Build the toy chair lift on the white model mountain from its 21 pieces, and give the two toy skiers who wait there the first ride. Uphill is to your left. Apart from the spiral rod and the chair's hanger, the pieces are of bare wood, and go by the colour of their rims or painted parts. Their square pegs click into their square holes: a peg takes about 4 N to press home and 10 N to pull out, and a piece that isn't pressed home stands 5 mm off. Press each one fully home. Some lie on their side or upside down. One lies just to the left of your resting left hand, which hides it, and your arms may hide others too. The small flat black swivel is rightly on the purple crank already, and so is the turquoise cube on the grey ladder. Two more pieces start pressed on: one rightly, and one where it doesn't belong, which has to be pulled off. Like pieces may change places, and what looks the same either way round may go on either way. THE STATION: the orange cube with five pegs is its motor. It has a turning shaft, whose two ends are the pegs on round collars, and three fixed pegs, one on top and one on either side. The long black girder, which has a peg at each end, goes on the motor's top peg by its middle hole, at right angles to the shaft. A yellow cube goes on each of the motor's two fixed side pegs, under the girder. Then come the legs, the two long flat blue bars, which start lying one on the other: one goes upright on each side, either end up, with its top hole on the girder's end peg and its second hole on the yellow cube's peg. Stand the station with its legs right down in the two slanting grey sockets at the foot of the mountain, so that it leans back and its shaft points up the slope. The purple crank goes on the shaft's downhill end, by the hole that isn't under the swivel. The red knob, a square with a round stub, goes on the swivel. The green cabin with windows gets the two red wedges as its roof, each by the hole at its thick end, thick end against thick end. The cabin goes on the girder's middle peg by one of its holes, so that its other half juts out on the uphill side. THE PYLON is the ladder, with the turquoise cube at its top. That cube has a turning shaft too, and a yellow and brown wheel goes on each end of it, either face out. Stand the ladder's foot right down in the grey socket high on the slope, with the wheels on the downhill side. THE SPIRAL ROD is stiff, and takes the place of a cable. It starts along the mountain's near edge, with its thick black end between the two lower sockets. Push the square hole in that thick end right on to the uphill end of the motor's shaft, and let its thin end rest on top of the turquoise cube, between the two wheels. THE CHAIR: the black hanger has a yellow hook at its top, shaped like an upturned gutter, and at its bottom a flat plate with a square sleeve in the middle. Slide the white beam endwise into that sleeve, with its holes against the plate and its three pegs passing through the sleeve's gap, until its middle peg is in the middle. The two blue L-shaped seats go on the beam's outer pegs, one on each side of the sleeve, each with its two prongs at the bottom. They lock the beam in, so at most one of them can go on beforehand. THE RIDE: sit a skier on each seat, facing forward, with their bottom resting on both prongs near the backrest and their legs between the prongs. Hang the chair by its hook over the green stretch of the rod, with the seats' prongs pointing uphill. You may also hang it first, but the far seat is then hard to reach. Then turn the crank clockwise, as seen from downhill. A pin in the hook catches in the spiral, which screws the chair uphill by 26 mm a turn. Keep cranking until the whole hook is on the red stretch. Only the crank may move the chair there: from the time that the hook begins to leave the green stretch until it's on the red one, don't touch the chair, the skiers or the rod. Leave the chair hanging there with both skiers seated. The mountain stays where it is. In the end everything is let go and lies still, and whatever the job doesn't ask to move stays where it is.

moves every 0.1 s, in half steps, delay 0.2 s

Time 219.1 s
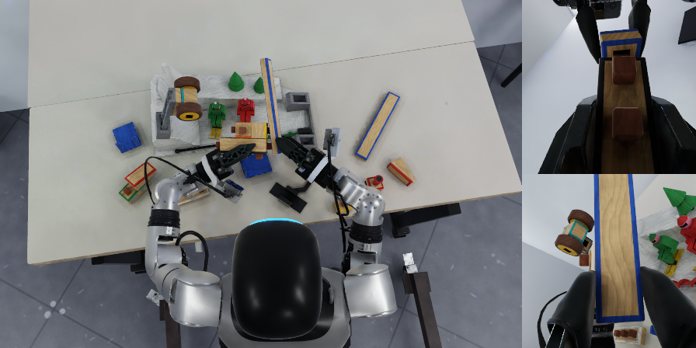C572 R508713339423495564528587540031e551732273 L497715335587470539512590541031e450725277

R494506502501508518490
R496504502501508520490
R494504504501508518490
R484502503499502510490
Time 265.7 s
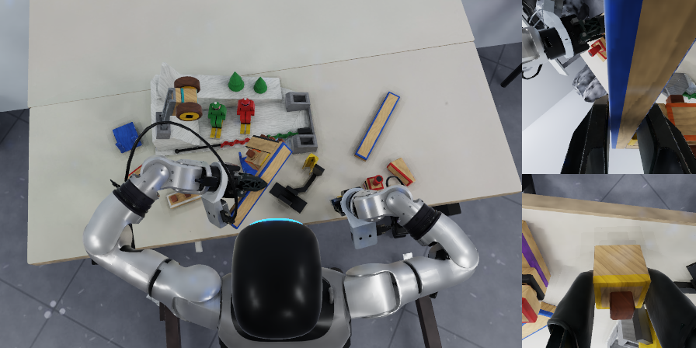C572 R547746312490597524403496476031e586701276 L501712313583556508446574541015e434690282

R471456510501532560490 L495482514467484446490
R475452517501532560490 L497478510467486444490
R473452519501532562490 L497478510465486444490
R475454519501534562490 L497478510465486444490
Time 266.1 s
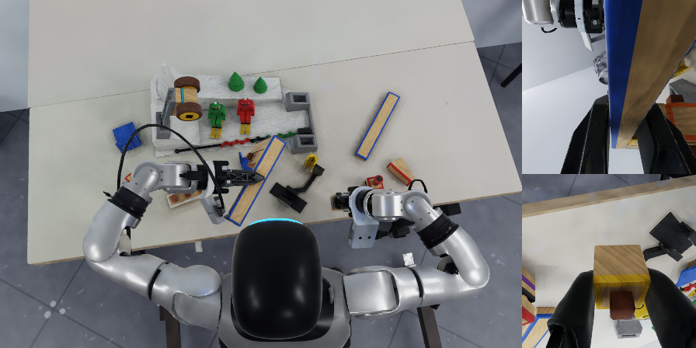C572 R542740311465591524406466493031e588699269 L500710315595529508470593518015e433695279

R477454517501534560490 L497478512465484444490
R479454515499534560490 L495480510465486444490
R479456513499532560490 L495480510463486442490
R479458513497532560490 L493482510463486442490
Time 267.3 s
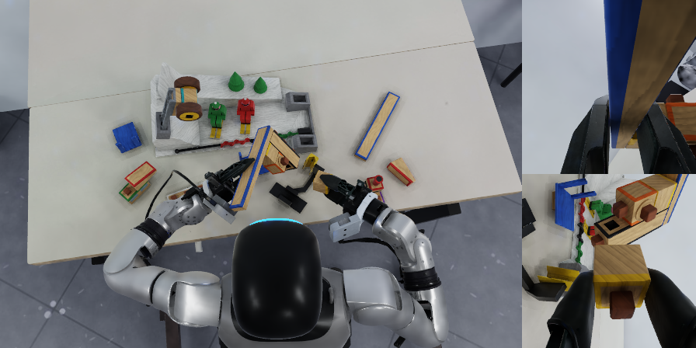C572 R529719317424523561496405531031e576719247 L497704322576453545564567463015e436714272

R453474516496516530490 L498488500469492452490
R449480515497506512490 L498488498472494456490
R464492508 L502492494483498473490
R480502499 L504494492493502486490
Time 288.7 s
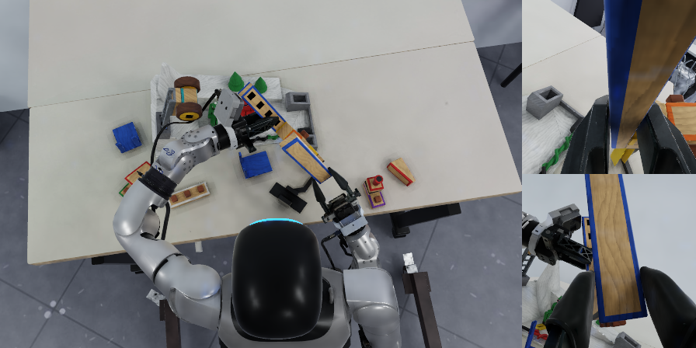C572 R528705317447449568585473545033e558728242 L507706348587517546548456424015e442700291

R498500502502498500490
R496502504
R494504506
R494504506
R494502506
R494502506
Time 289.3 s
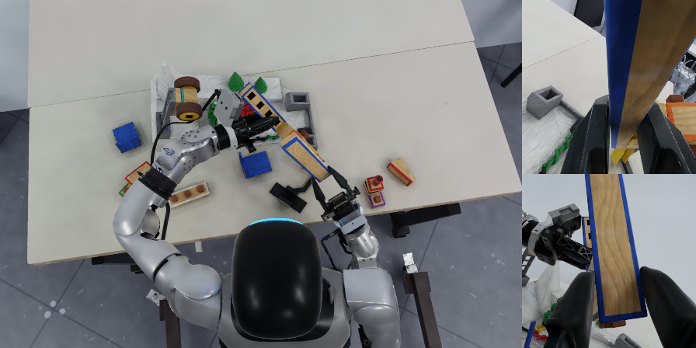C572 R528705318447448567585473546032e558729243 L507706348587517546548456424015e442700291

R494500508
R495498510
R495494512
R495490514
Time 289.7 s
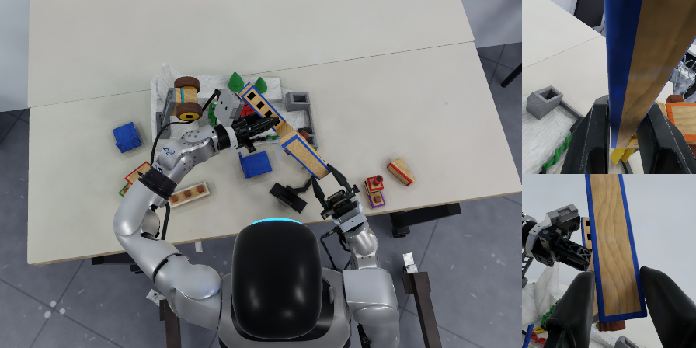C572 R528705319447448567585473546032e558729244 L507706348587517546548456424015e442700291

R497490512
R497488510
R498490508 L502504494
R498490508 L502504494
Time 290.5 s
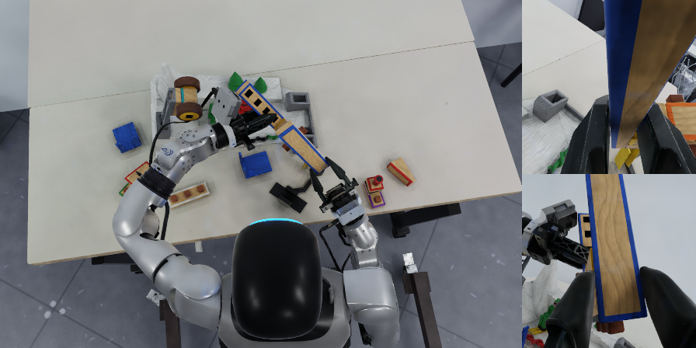C572 R527704322446450568584472546032e558730246 L506705349586516548550457425015e442700291

R500492502 L506504492
R500492502 L504504494
R500492502 L504504494
R500492502 L504504494
R500492502 L504504494
R500492502 L506504494
R500492502 L506504494
R500492502 L504504494
R500492502 L504504494
R498494504496496500490 L504504494
R498496506488494495490 L506504494
R496498508482490493490 L506504494
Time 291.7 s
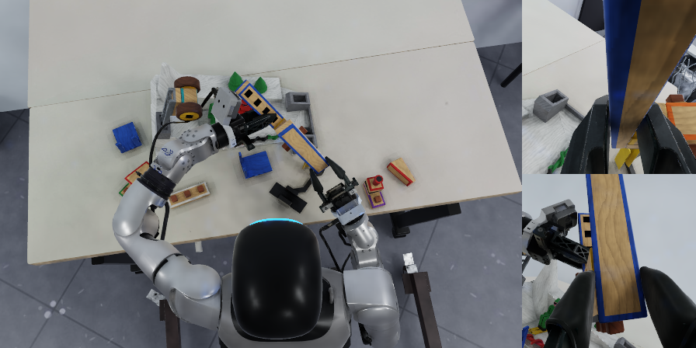C572 R527704322446450568584472547032e559730246 L506705349586516548550457425015e442700291

R496500508478490493490 L506502494
R496502508476490493490 L504502494
R496502508476490493490 L504502494
R498502506484494495490 L506500494
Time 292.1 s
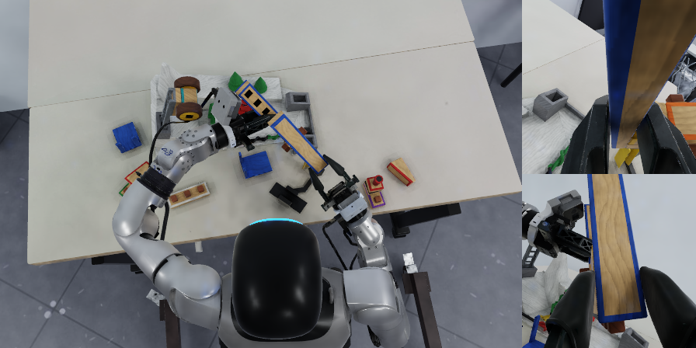C572 R526704323439461569579474556032e564728247 L506706349586517548550457425015e442700291

R498502504492498498490 L508500494
L508500494
L508498494
L508498494
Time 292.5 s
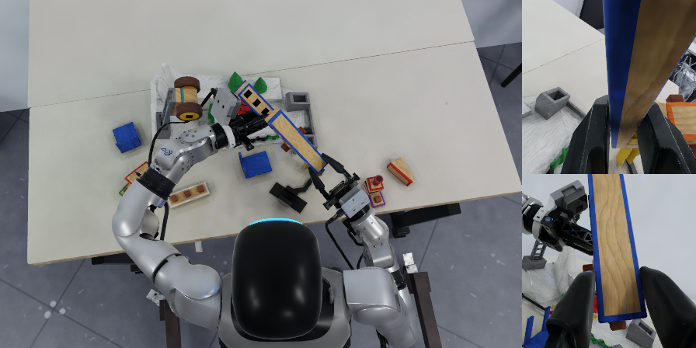C572 R526705323436467570577476559032e566727247 L505706349586517548551457426015e442700291

L508498494
L508498494
L508498494
L508498494
L508498494
L508498494
L508498494
L508498494
R495508510502496504490 L508498494
R493518516504490508490 L508498494
R491524522504486504490 L508498492
R489528521502486500490 L513496489500508496490
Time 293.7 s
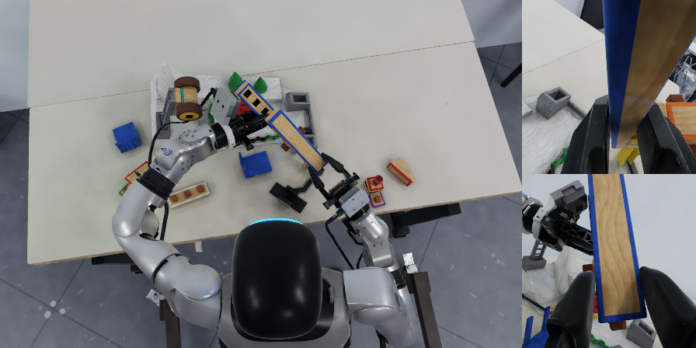C572 R525705324436466569576476560032e566727248 L505706349585517549552457426015e442700291

R489528519496490498490 L515494487500508494490
R491526518494494498490 L517494487500510494490
R495522514488500505490 L519492483500512494490
R495518510485506509490 L521488483500512494490
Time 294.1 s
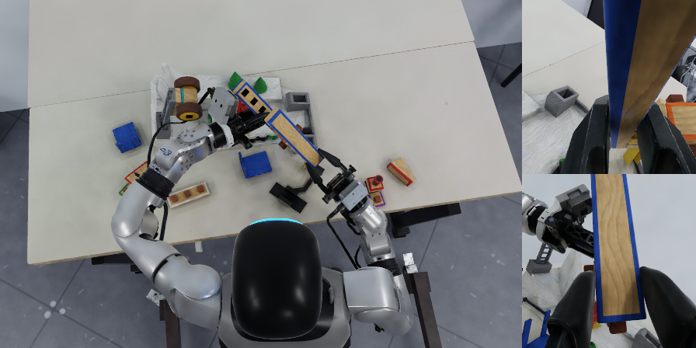C572 R524707327431462562572475564032e565729253 L503707351583519552554458428015e442700291

R498516508488506507490 L523486481500514492490
R498512508490504503490 L525484481502514492490
R504498500496506498490 L525482481503512490490
R511488491500508494490 L525482481503512490490
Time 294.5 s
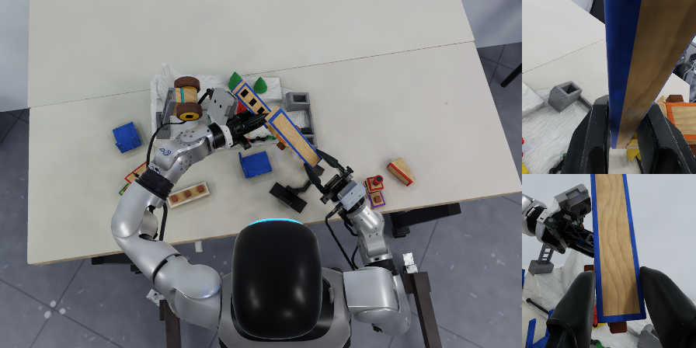C572 R524708327433462563573479565032e564729252 L503709351583521552555458428015e442700291

R513478483502510492490 L525482481503512490490
R513474481504512494490 L521484485502510492490
R509480488504508496490 L515488491502508494490
R506486496504506498490 L510490495502504496490
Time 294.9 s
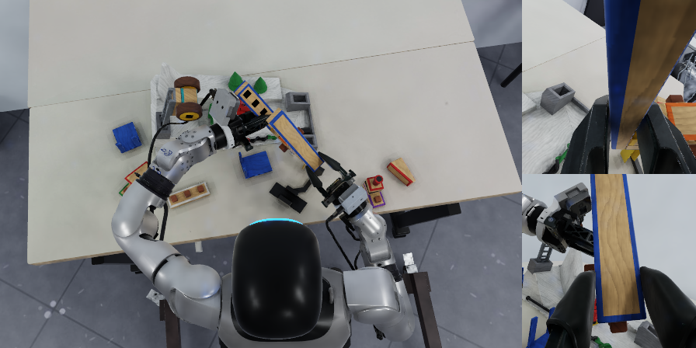C572 R525707325434465566574478563031e565728250 L505707349585519549552457426015e442700291

R504490500 L506494498
R502494500 L504496498
R502494502 L504498498
R502494502 L502498498
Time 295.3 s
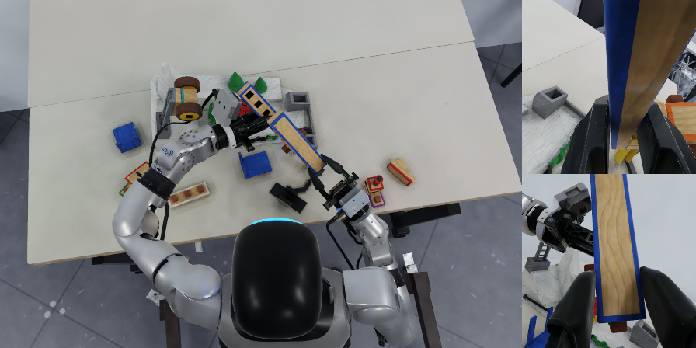C572 R525706323434465567575476561031e566727248 L506706348586517547550456425015e442700291

R502494502 L502498498
R502494502 L502498498
R502494502 L502498498
R502494502 L502498498
R502494502 L502498498
R502494502 L502498498
R502494502 L502498498
R502494502 L502498498500502498515
R502494502 L502498498500502498515
R502496502 L502498500500500500511
L496500504
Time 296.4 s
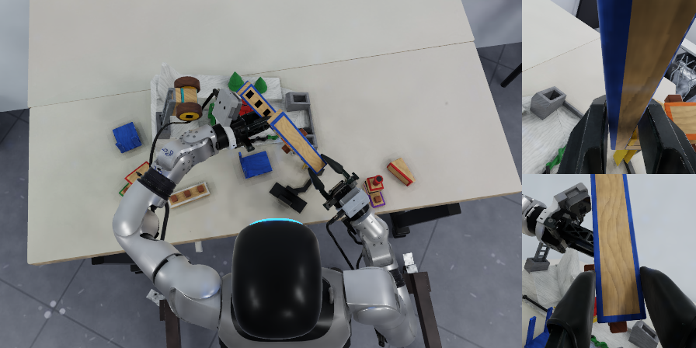C572 R525705323435465567576476561031e566727248 L506706348587516546548456424023e442700291

L496500504
L496500504
L496500504
L496500504
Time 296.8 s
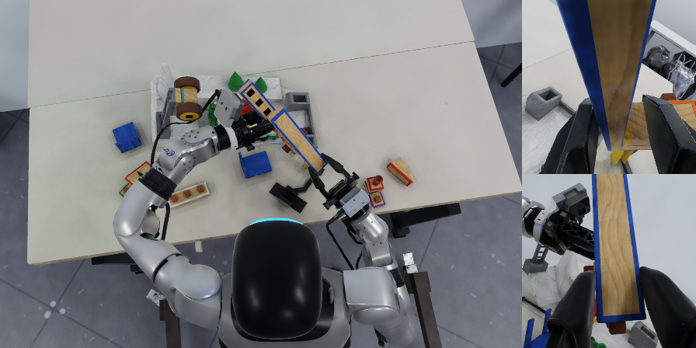C572 R525705324435465567576476560031e566727248 L507706347588516546548456424030e442700291

L498500504
R520488507509496482490 L478498495
R539478512516492463490 L459494486
R551472519521490447490 L439490475
R553470521523492445490 L429482472
R551470523525492445490 L417474472506492498500
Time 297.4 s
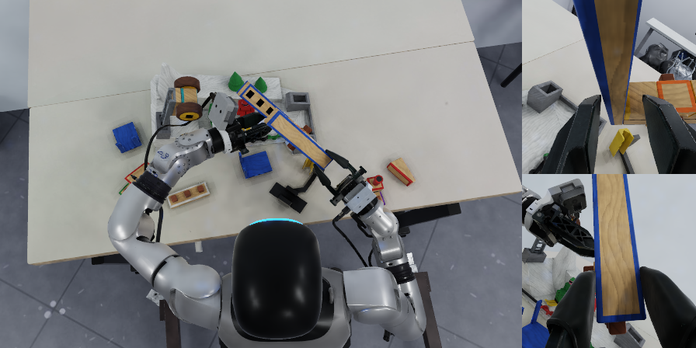C572 R529703325428471563569461561031e571725252 L503706345588517544547455424030e439699288

R551470523527492445490 L407468473508490498500
R545472522527492445490 L405478479510486497500e468484432
R543474524527494445490 L405492481512486495500e475490437
R539476524527494443490 L423506488514488497500
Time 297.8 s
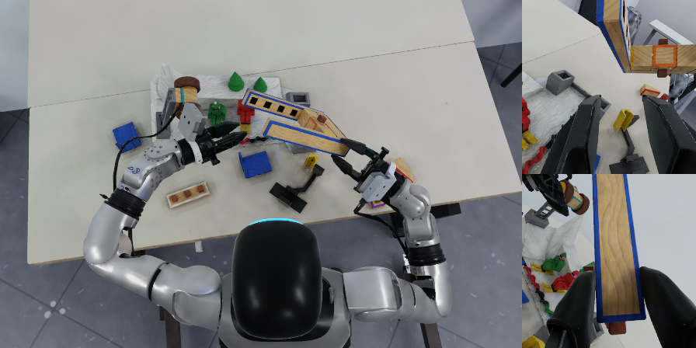C572 R535699328416489554545431557031e580717260 L488704339586517547549456425030e432695278

R535482524527494441490 L430512496518488501500
R531484524527494441490 L458510506512490501500
R527486523527494441490 L472504508508490504500
R523490523527496441490 L483496511506494504500
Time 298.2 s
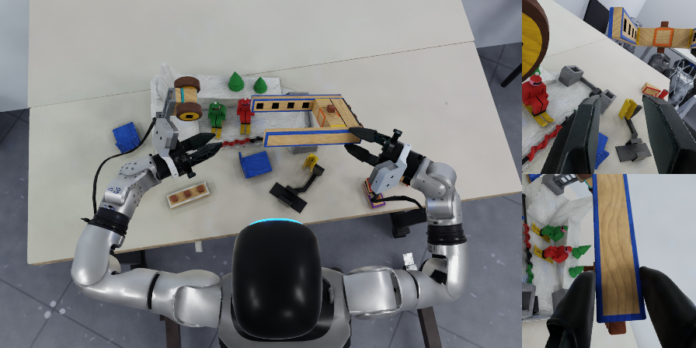C572 R540695332413511547514412546031e584709268 L477707335585511551550455426030e429694269

R517496523525496441490 L485500509504494504500
R513498523525496441490 L488502507502494504500
R509498525525494441490 L486504507502492506500
R505502524525494441490 L488502507502494504500e500512498
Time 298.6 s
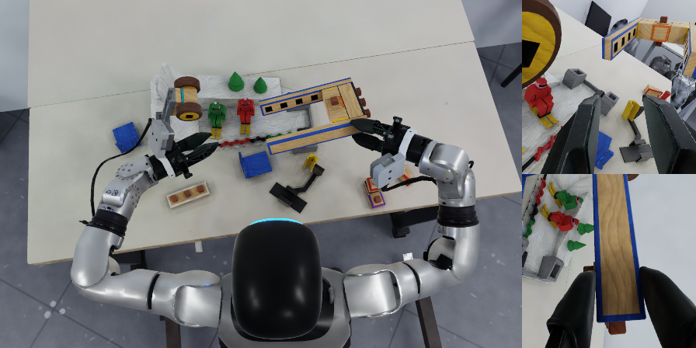C572 R541693335418533546479407529031e586701276 L476706335585510552550457425030e429694269

R501504524525496441490 L494500506e500516498
R497508524525496441490 L496500504
R495508524525496441490
R489510521527496441490
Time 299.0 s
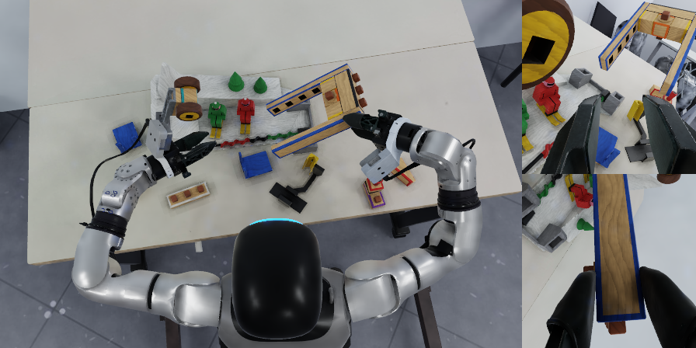C572 R540694338429552547445417511031e584695283 L475707336584511554553458426030e429695268

R487512523527498439490
R479512523527498439490
R475514523527498441490
R477526519520500455490
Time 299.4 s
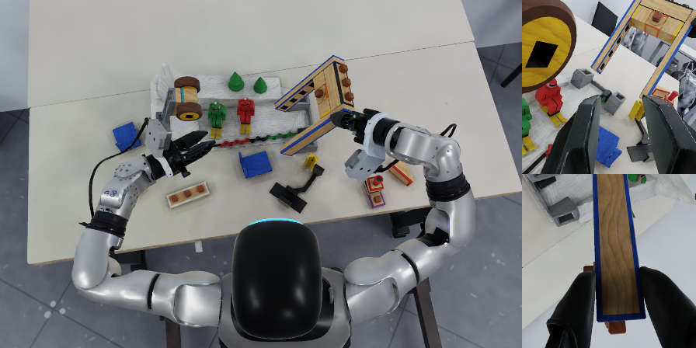C572 R534696341450567555417445491031e581691289 L475707336583511554553459426030e429695268

R483532517514504467490e489492513
R497518516509508484490e498490502
R507500514506510494490 Le502512500
R509492513502508502490 Le502512500
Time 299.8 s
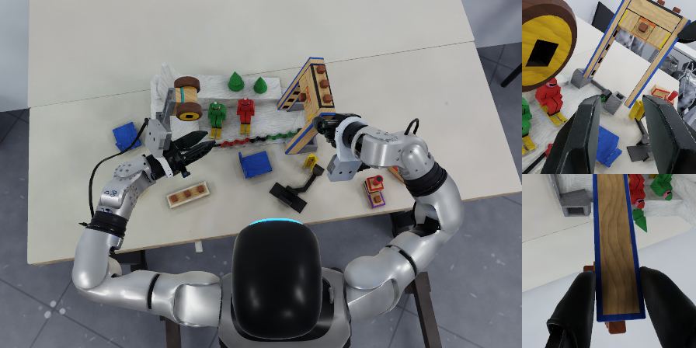C572 R529701342462572558408466482031e578690293 L475707336583511554553459426030e429696268

R513488511502510502490
R513486511502508502490
R511484511504508502490
R509486511504506502490
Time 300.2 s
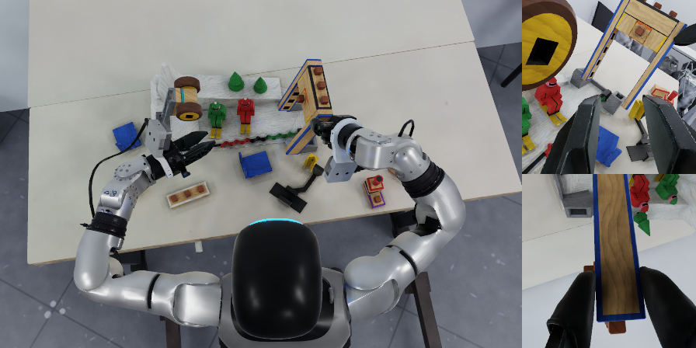C572 R529702342464572559407468483031e578689293 L475707336583511554553459426030e429697268

R506490506502506502490
R504494504
R502496502
hold
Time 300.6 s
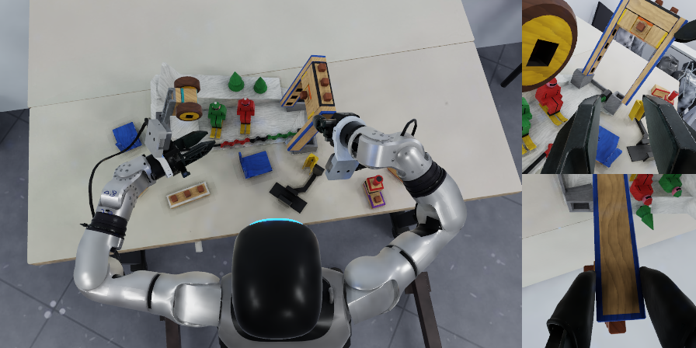C572 R530701343466571561407468485031e578689293 L474707336583511554553459426030e429697268

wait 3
R513506511
R529512522500498498490
R539518528
R541522528500498494490
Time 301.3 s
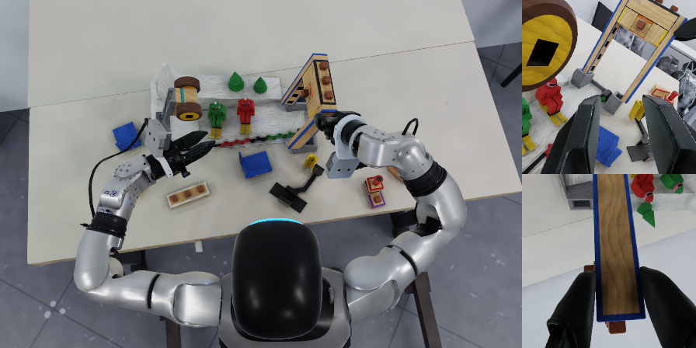C572 R532701345465571561407467485031e578689293 L474707336583511554553459426030e429697268

R531522522
R523520517
R512516509
R502510502
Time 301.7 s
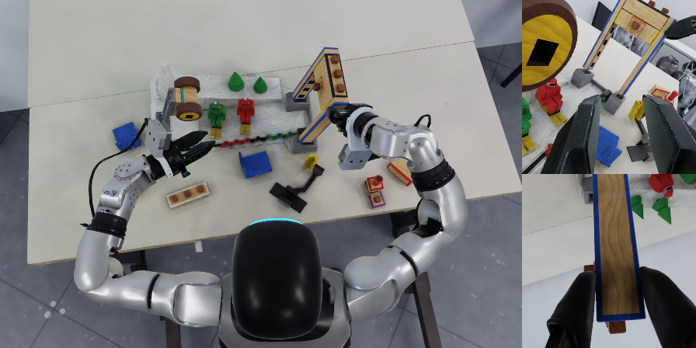C572 R537704349467571562406469485031e579689292 L474707336583511554553459426030e429697268

R500506498
R498506498
R498504498
R498504498
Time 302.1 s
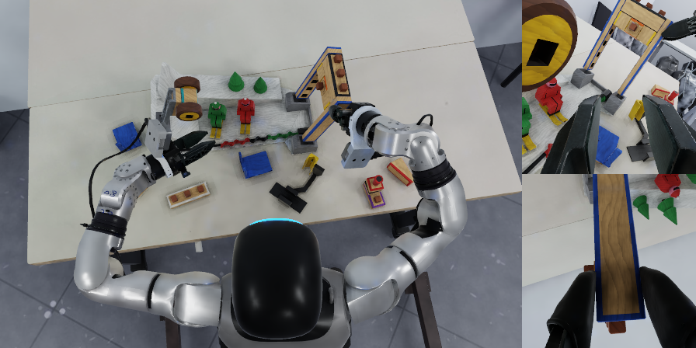C572 R538705350467571562406469485031e579690292 L474707336583511554553459426030e429697268

R498504498
hold
hold
hold
hold
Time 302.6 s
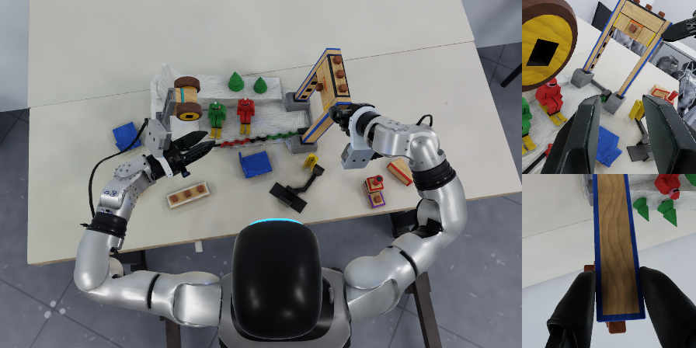C572 R538705350466572561406469484031e579690292 L474707336583511554553459426030e429697268

hold
R496502500
R494504498502500498490
R494508500
R498508500
R498508502
R498508500498502500490
R498506500
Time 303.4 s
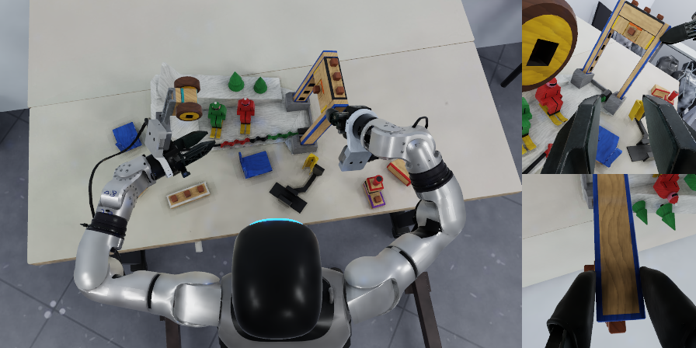C572 R537707349467572561406470484031e579691292 L474707336583511554553459426030e429697268

R498508500
R498508498496500500490
R496508496
R498510498
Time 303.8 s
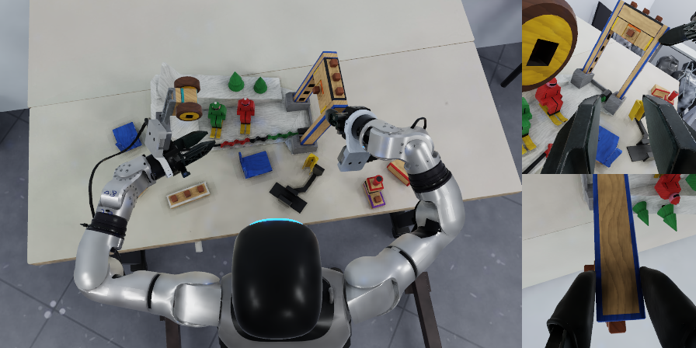C572 R537707350467572562406470485031e579692292 L474707336583511554553459426030e429697268

R500510500
R500510498496498500490
R498508498
R498506496
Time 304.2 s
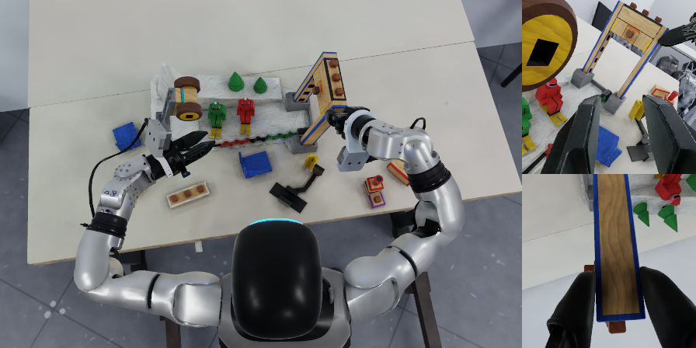C572 R537708350467572561406470485031e578692292 L474707336583511554553459426030e429697268

R498506496
R498506496
R498506496
R498506496
R498506496
R498504498
hold
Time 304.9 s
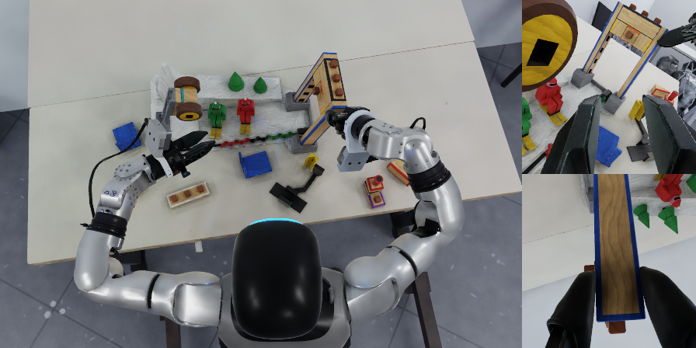C572 R537709349467573561406470485031e578692292 L474707336583511554553459426030e429697268

hold
hold
hold
R496508502
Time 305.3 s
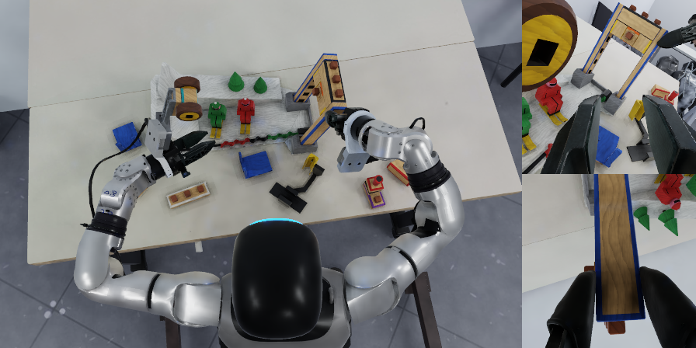C572 R537709349467573560406470485031e578692292 L474707336583511554553459426030e429697268

R494516502
R492522502
R492518502504500498490
R492514504
R496506504
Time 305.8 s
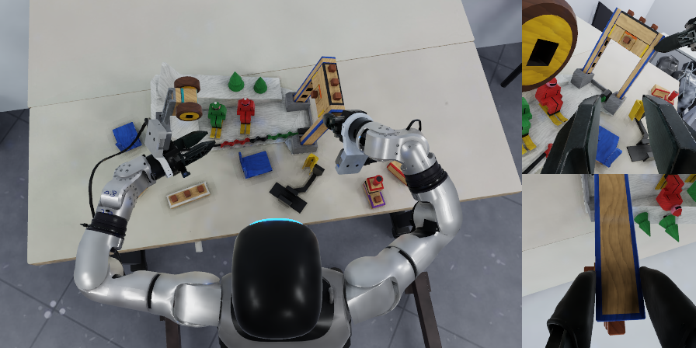C572 R536712349467574559406471485031e578694292 L474707336583511554553459426030e429697268

R498502504
R498504502500500500490
R498504502
R498506500
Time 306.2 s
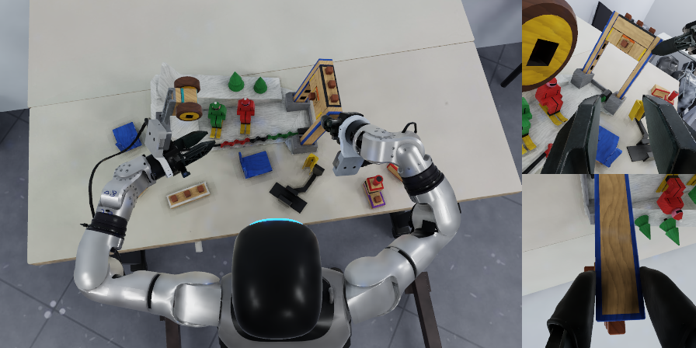C572 R535714349468573560405471484031e578695292 L474707336583511554553459426030e429697268

R498502502
R498498502502500500490
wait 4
R500500502502500500518
R500500502502500500518
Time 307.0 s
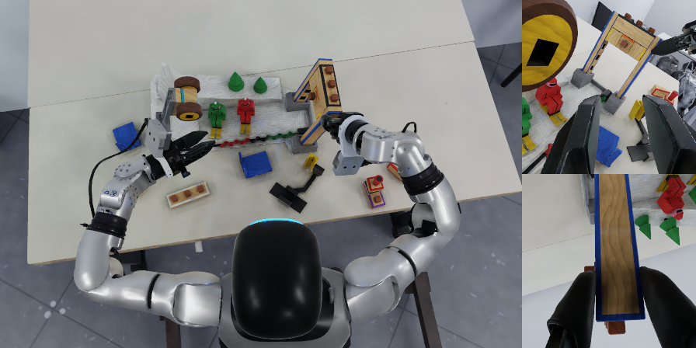C572 R535714349468573560405471484031e578695292 L474707336583511554553459426030e429697268

R502500502500502500513
R506500502
R506500502
R504498502
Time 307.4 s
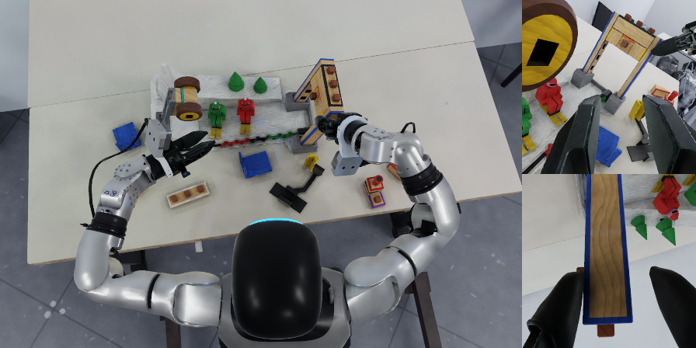C572 R534714349467573560406471483047e578695292 L474707336583511554553459426030e429697268

R504500502
hold
hold
R507484488 L519516483503506514500
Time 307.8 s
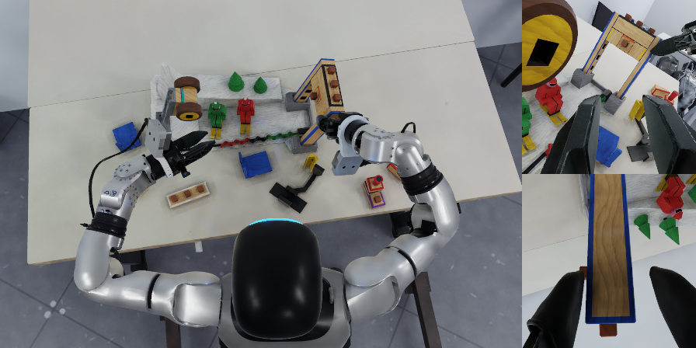C572 R535714349468573560406471485047e578695292 L474707336583511554553459426030e429697268

R513472477 L536532468508512528500
R514462467 L558548461514520547500
R510464464 L566554465517524555500
R503478474 L569566476517526563500
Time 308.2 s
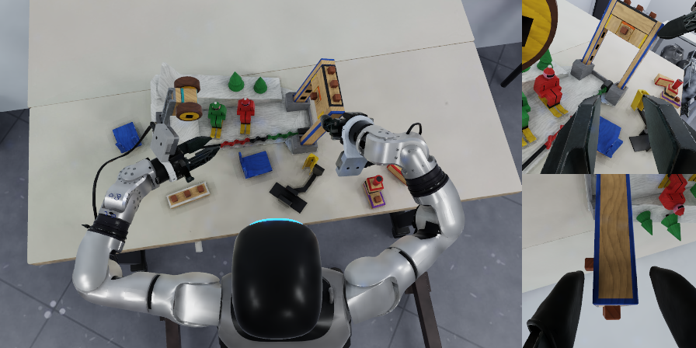C572 R537711348469573561405472485047e579693291 L477710333583518552555466424030e429697268

R497490486 L569574484513526565500
R496500494 L566580502513524565500
L559584513510524567500
L554588533510522569500
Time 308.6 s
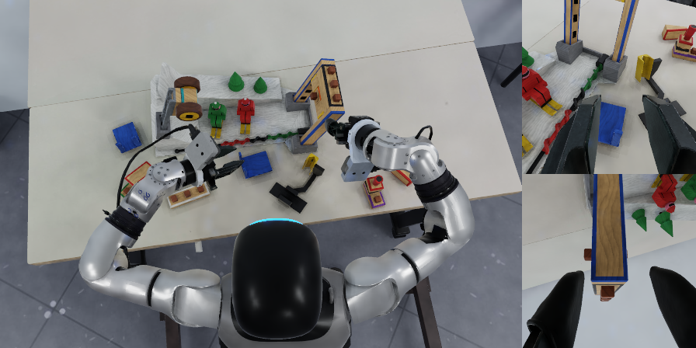C572 R538707344468573561405471485047e581691289 L490718331581541543549494413030e432699274

L547588549512522569500
L541586564512518567500
L534582574513518565500
L524568573511514557500
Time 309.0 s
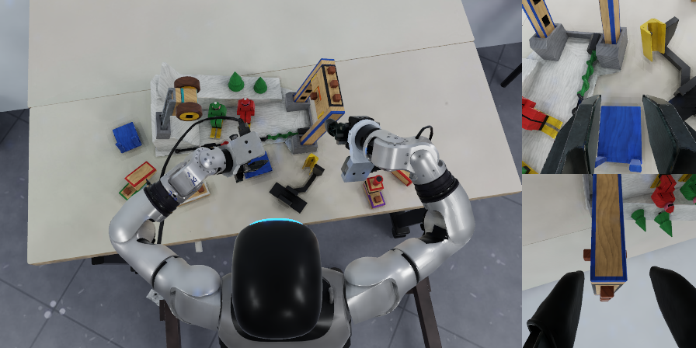C572 R538707344468573560406471485047e582691289 L503730337568564536532518407030e442702290

L514558573510512547500
L501534548506506528500
L495514526505504516500
L493500510504502506500
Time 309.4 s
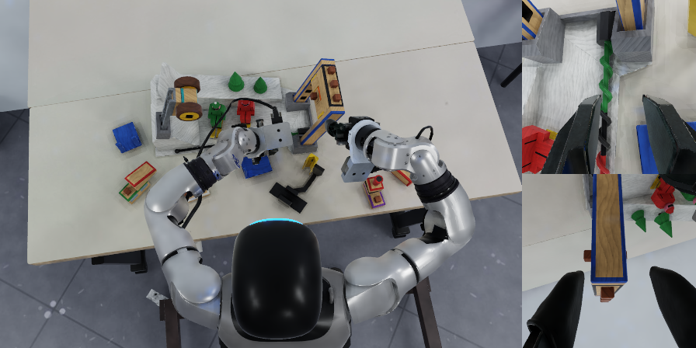C572 R538707344468573560406471485047e582691288 L509741348550580534516530406030e456700301

L502494504
L504492504
L504492502
L504494502
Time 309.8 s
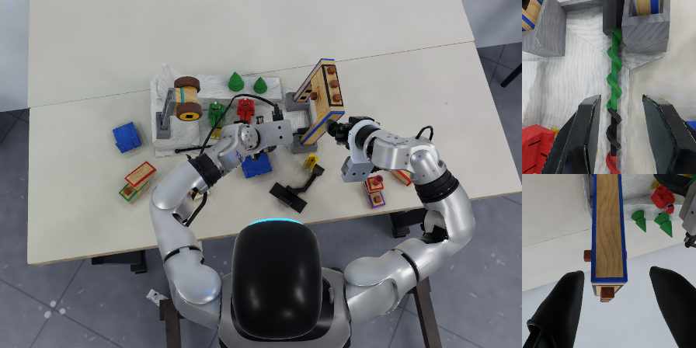C572 R538707344468573560406471485047e582691288 L507743350547581535515531406030e459700302

L504498500
hold
hold
hold
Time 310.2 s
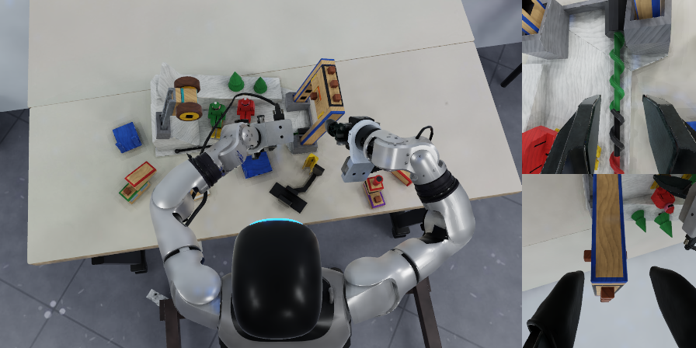C572 R538707344468573560406471485047e582691288 L508742350546581535514532406030e459699302

L478496501489496513500
L456496500477492525500
L434498502466486536500
L424506500462482538500
L444508499475486527500
L466510500487490513500
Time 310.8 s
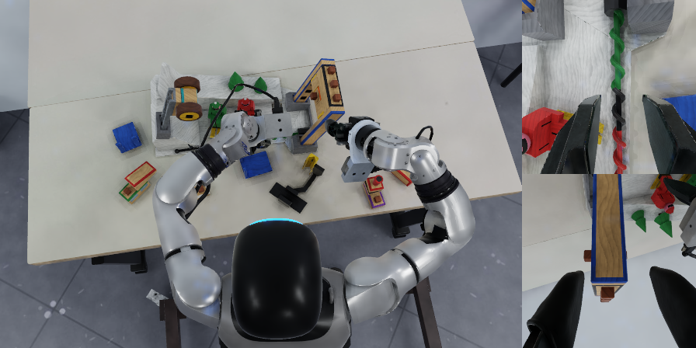C572 R538707344468573560406471485047e582691288 L502740350534590525512523403030e462694304

L484508499496494504500
L490504501
L492502500
L492502502
